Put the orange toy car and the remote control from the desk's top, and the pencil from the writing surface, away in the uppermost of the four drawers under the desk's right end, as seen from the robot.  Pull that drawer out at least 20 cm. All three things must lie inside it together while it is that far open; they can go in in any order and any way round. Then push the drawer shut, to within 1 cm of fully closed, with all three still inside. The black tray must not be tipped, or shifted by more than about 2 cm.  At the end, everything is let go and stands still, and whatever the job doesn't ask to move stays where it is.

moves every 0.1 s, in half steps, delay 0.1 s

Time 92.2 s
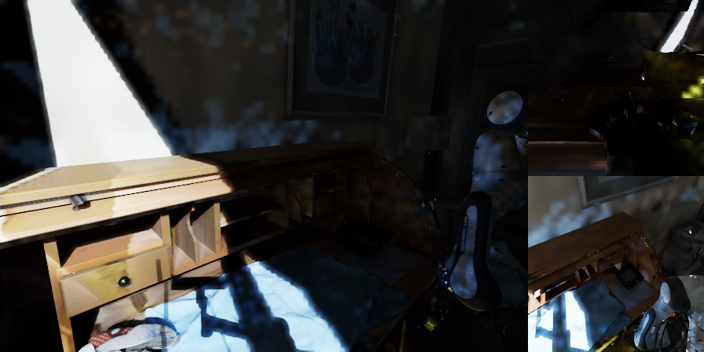C512 R626658415484597520424501435008e649498389

R480510517503502505500
R481510514
R482510513
R484510512
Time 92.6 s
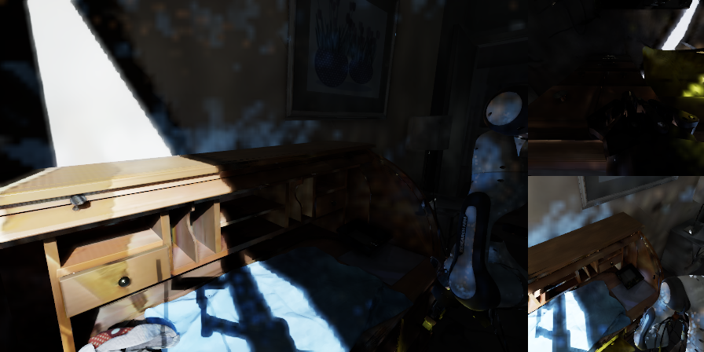C512 R625658416483596521424501435008e649499389

R485510509
R489510505
R494508501
R497504499
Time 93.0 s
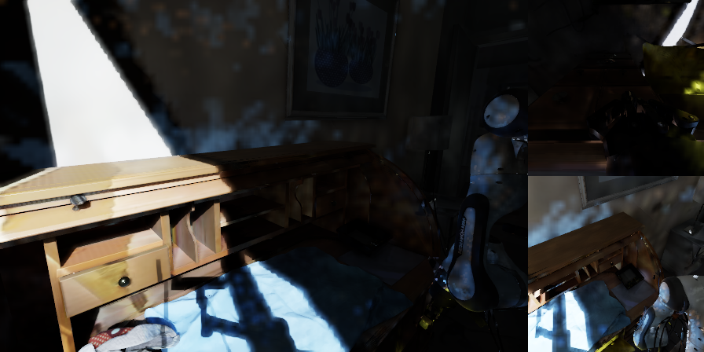C512 R623660417482596522423500436008e649500390

R498500501
hold
R499496503
R499496503
R499496503
R499496503
R499496503
R499496503
R499496503
R514490484495500496500
R527484467490500492500
R539464453486500488532
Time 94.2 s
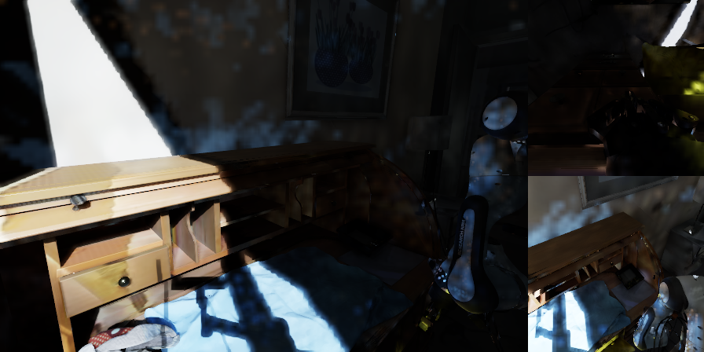C512 R623660417482596522423500436008e649499390

R550446439482500485532
R560430429478502483540
R564420421477502481540
R558436430481504484531
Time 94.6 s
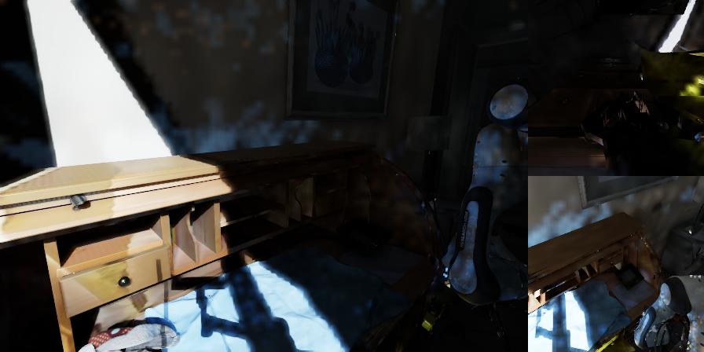C512 R626654414486598516424500435039e648492384

R545454440486504488521
R536476448490506492512
R532492452491506494500
R532500457490506495500
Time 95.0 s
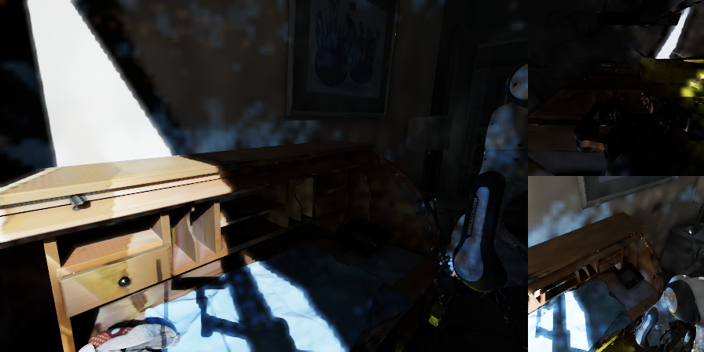C512 R628648412489598514424501434060e647485377

R532500460490504495500
R525498468492502495500
R516494481
R509494492
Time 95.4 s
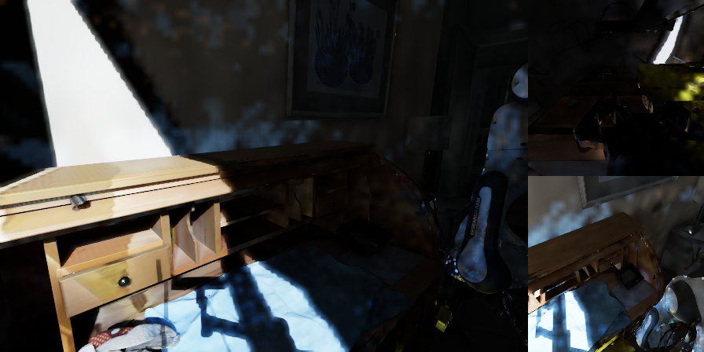C512 R631649407491599510423500437060e647484376

R504496500
hold
hold
hold
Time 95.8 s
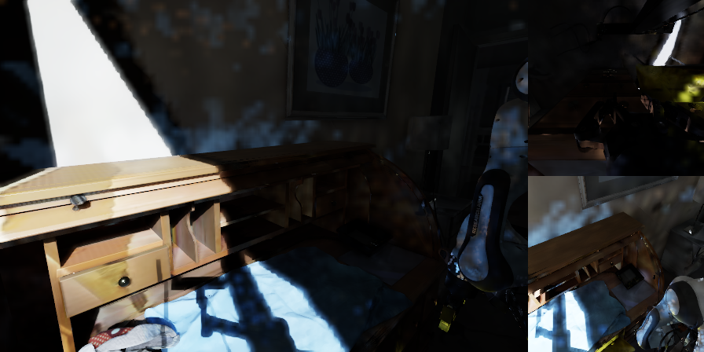C512 R632648406492599510423500436060e648483374

hold
hold
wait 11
R499504498
hold
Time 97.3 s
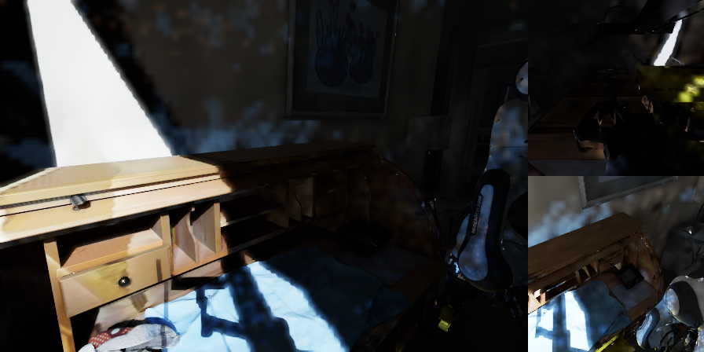C512 R632648406492599510423500436060e648483375

hold
hold
hold
hold
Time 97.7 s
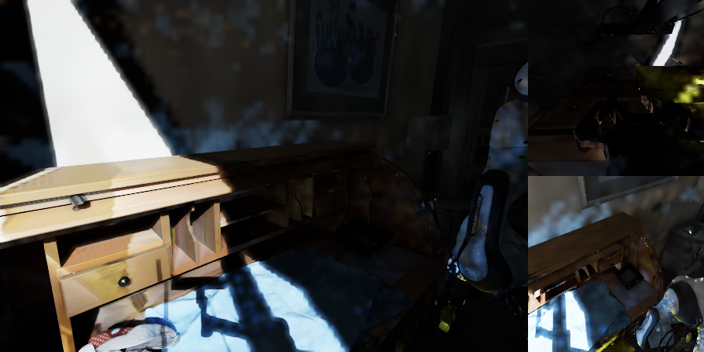C512 R632648406492599510423500436060e648483375

done
